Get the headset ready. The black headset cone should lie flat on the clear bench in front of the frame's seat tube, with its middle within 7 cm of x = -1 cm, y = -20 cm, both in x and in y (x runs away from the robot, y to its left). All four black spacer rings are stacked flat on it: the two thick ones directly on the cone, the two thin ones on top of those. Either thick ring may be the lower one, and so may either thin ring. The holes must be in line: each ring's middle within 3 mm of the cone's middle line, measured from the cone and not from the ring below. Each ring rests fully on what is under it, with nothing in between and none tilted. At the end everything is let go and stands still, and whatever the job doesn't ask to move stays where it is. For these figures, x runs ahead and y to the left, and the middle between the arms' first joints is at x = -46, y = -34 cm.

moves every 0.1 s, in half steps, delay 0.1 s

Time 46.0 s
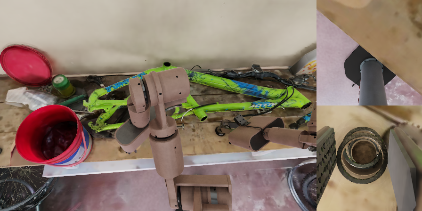C563 R574670314473586542584500555033e667601272 L490655294499600502569499572081e517622252

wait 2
R498504499
R497506501
R497504503
R497504501
R497504501
R497504501
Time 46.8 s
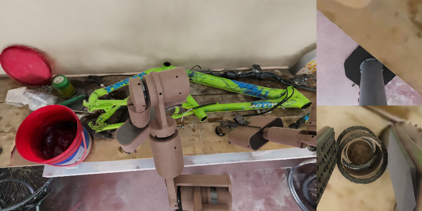C563 R575672315473587542584499555033e667601272 L490655294499600502569499572081e517622252

R497504501
R497504501
R497504501
R497504501
R497504501
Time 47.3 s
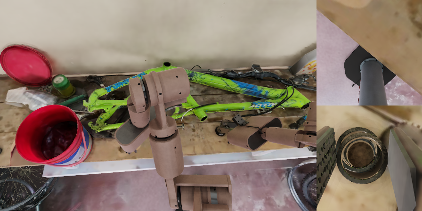C563 R574673315473587542584499555033e666602272 L490655294499600502569499572081e517622252

R497504501
R497504501
R497504501
R497502501
hold
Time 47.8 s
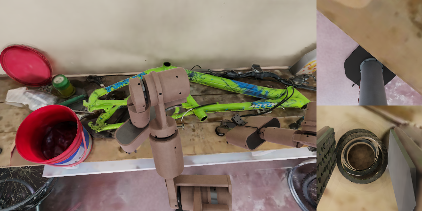C563 R573674316473587542584499555033e665602271 L490655294499600502569499572081e517622252

hold
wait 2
R497504503
R494508504
R495508502
R496506500
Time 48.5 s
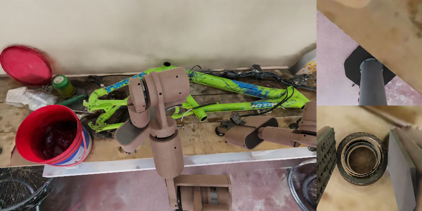C563 R573675316473586542584499555033e664602271 L490655294499600502569499572081e517622252

R497502501500500500514
R500500500500500500512
hold
hold
hold
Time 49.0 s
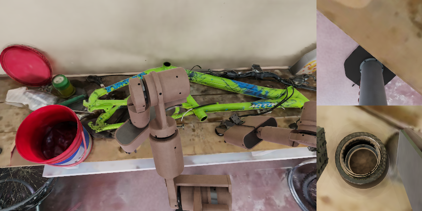C563 R572675317473586542584499554046e664602271 L490655294499600502569499572081e517622252

hold
R502490494500500500509
R507480490500500500509
R508476491
R508476491
R504486495
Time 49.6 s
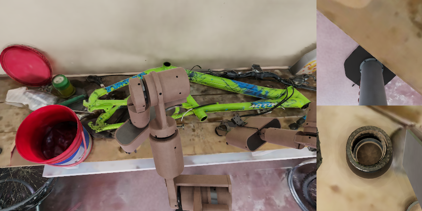C563 R572671314472586542584500555054e665601271 L490655294499600502569499572081e517622252

R500496500
hold
hold
R509506495e508512497
R531522483497498501500e531548487
R558536477e557584472
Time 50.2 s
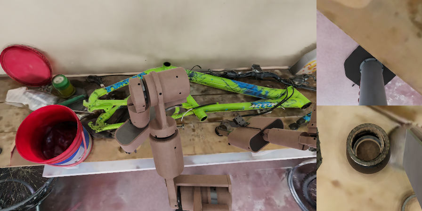C563 R574671313472586542583500556054e667603271 L490655294499600502569499572081e517622252

R583544479e571600456
R591542484499504497500e570592452
R570532493e549562462
R534516497e525526482
R508506497
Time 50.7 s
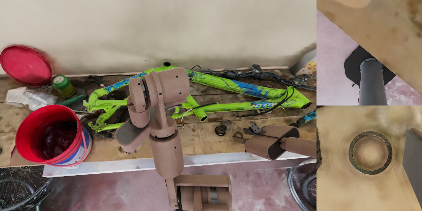C563 R591679309473587542583499555054e681622263 L490655294499600502569499572081e517622252

hold
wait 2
R498506504
R497512507
R495514507
R495514507
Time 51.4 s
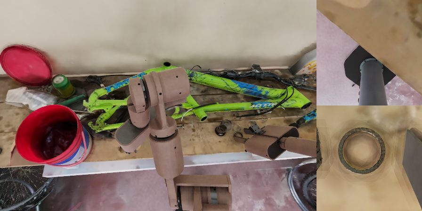C563 R592681310474587542584499555054e681623262 L490655294499600502569499572081e517622252

R498508506
R498506504
R497504501
R499504502
R499502502502500501471
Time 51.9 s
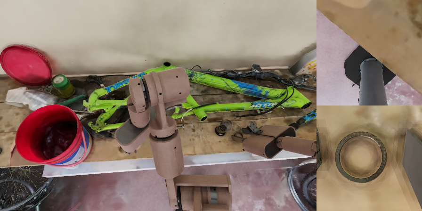C563 R592683311474587542584499555054e681623262 L490655294499600502569499572081e517622252

R500502500502500501471
R500502500500500500488
R500500500500500500492
R500500500500500500492
R500500500500500500492
R500488500
R500478500
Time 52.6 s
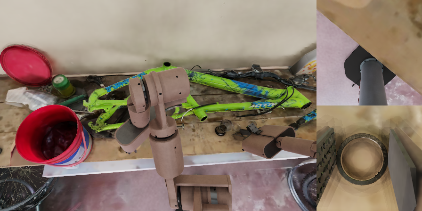C563 R591683311473587542584499555034e681623261 L490655294499600502569499572081e517622252

R497474501
R495472502
R490474502
R486476503
R490486502
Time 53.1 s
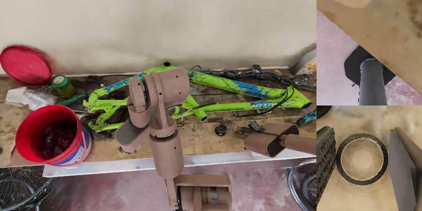C563 R590677311473587542584499555034e679621263 L490655294499600502569499572081e517622252

R497496501e501490509
Re503492508
hold
hold
hold
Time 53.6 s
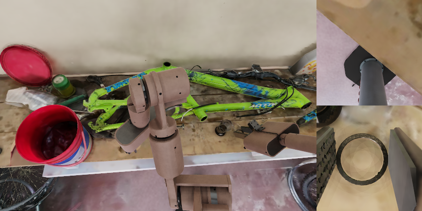C563 R589675311473587542584499555034e677618265 L490655294499600502569499572081e517622252

R479494504e483484508
R436480512e447448523
R410464518e421420527
R426462516e436432518
R466480507e469468506
R488492502
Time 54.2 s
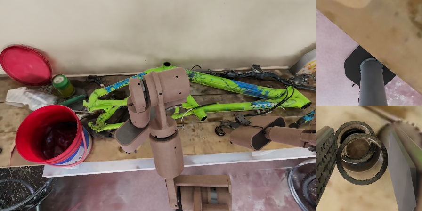C563 R574670315473586542584499555034e666607269 L490655294499600502569499572081e517622252

hold
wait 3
R500504500
R499506502
R497506501
R497506501
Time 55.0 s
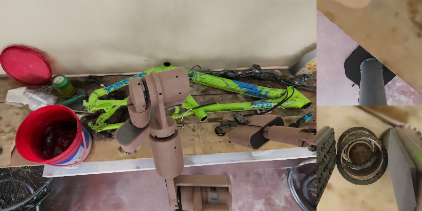C563 R574670315473587542584499555034e665606269 L490655294499600502569499572081e517622252

R497506501
R497506501
R497504501
R497504501
R497504501
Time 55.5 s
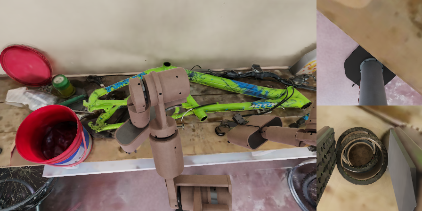C563 R574672316473587542584499554034e665607268 L490655294499600502569499572081e517622252

R497504501
R499504502
R499504502
R497504501
R497504501
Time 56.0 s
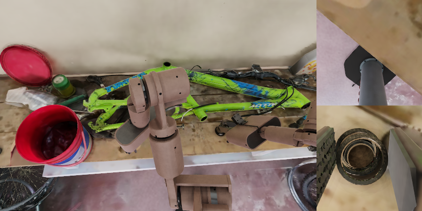C563 R573673316473587542584499554034e664607268 L490655294499600502569499572081e517622252

R497504501
R497504501
hold
Re502492505
Re502492505
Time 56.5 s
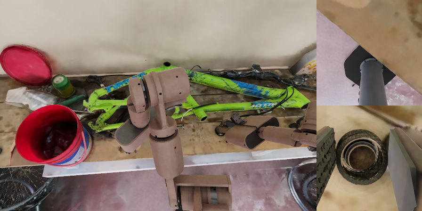C563 R573674316473587542584499554034e664607268 L490655294499600502569499572081e517622252

hold
hold
hold
R497504501
R497508503
R495506502
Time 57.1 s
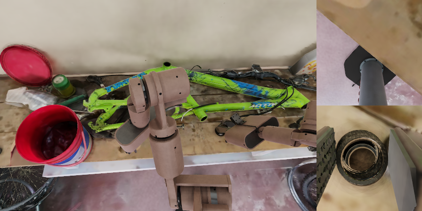C563 R572674317473586543584499555034e663606268 L490655294499600502569499572081e517622252

R497506501
R498506499500500500514
R501504498500500500512
hold
hold
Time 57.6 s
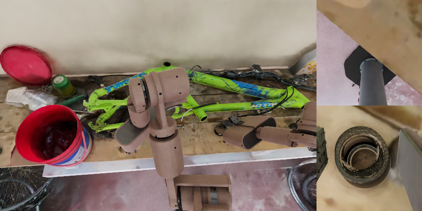C563 R571675317473586543584499555046e663606268 L490655294499600502569499572081e517622252

hold
hold
R502488496500500500513
R505478493500500500513
R506476492
R506474492
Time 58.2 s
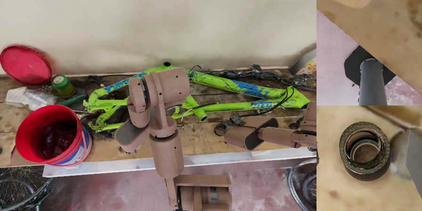C563 R572672315473586542584500555058e663606268 L490655294499600502569499572081e517622252

R506474492
R506474492
R508474492
R506474492
R503484497
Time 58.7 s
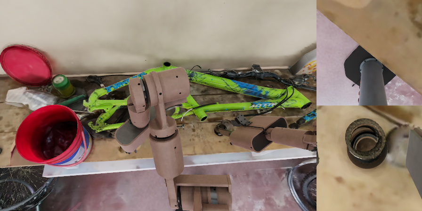C563 R573666312473586542583499555058e665604270 L490655294499600502569499572081e517622252

R500496500
hold
hold
R498512506e496508494
R492538514e490526478
R491546511e489530476
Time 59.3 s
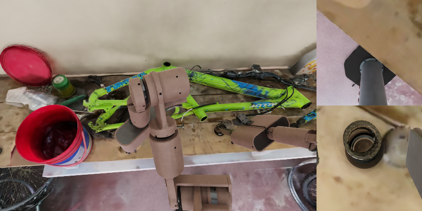C563 R574666314473586543584499555058e665604270 L490655294499600502569499572081e517622252

R496528500e493516486
R499508497
hold
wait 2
R497506503500500500494
R493510506500500500494
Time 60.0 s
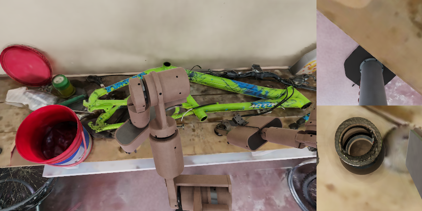C563 R573671315473587543584499555057e664608267 L490655294499600502569499572081e517622252

R491512505
R495508502
R497506503
R496508505
R495510502
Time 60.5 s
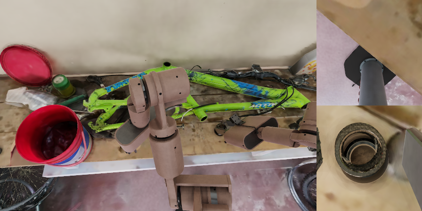C563 R572674316473587543584499555053e662608266 L490655294499600502569499572081e517622252

R495508502
R497506503
R497506503
R497506503
R497506501
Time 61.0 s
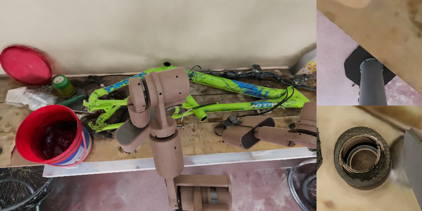C563 R571676317473587543584499555053e661608266 L490655294499600502569499572081e517622252

R499506502
R499504502e499492506
R499504502e498490506
R498502504
R497504503
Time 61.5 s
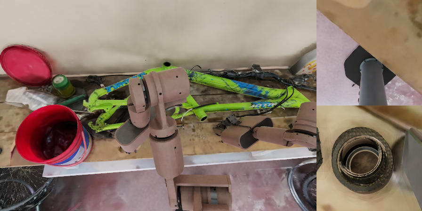C563 R570677317473587542584499555053e661607266 L490655294499600502569499572081e517622252

R497504501
R497504501
R499504502
R499504502
R499504502
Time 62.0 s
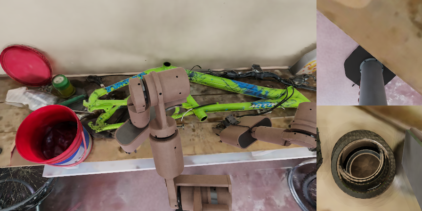C563 R570678318473587542584499555053e660607265 L490655294499600502569499572081e517622252

R499504502
R497504501
R500502500500500500472
R500500500500500500472
R500500500500500500489
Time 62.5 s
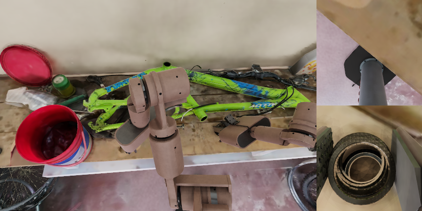C563 R570679318473587542584499555036e660607265 L490655294499600502569499572081e517622252

R500500500500500500491
R500500500500500500491
R500500500500500500491
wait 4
R506494496
R511488494
R507490494
R505498498
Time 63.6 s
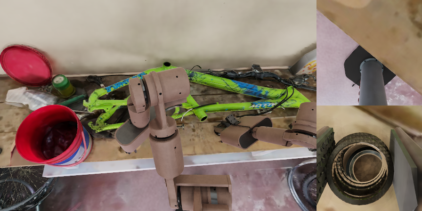C563 R570677317473586543583499555034e661607266 L490655294499600502569499572081e517622252

R503498497
R503498497
R503498497
R503498497
R505498498
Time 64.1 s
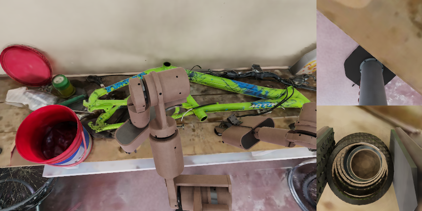C563 R571676317473586543583499555034e662607266 L490655294499600502569499572081e517622252

R505498498
R503498497
hold
hold
hold
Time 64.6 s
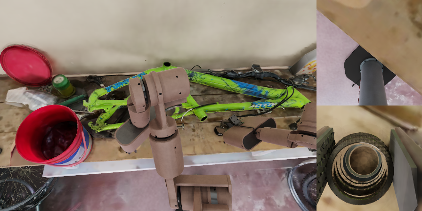C563 R571676316473586543583499555034e663608267 L490655294499600502569499572081e517622252

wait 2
R500502500
R499504502
R497504501
R497504501
R497504501
R497504503
R497504503
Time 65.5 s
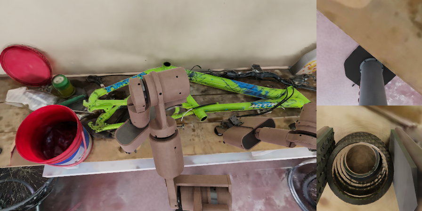C563 R572677317473587542584499554034e663608266 L490655294499600502569499572081e517622252

hold
hold
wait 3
R498502499
R497504501
R497506501
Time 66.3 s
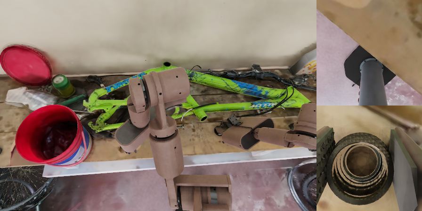C563 R571678317473586543584499555034e662608266 L490655294499600502569499572081e517622252

R497504501
R497502501500500500514
R498502499500500500514
R500500500500500500506
hold
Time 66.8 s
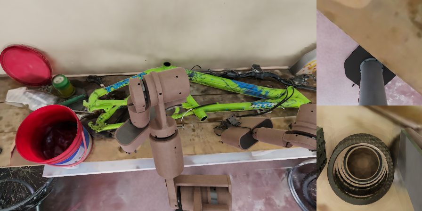C563 R571679317473587543584499555047e662608266 L490655294499600502569499572081e517622252

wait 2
R503490497
R504480495
R506476496
R507476494
R507478494
